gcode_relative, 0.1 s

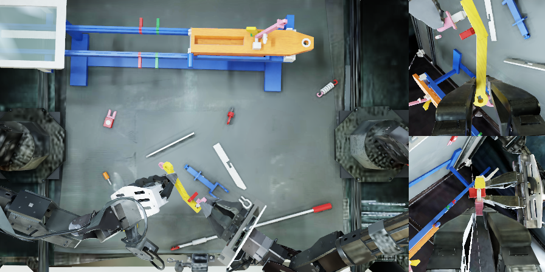R -120 -18 208, 51 81 -27, -50 54 68, 7. L -67 57 200, 29 -64 -71, -20 69 -70, 11. Camera 10 -13 839, 2 0 -100, 0 -100 0

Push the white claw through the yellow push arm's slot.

T1 G91 G1 X-1.3 Y1.3 Z-1.7 A0.0 B0.0 C0.0 S0.0
T2 G91 G1 X-1.4 Y0.0 Z0.7 A-0.1 B0.1 C0.0 S0.0
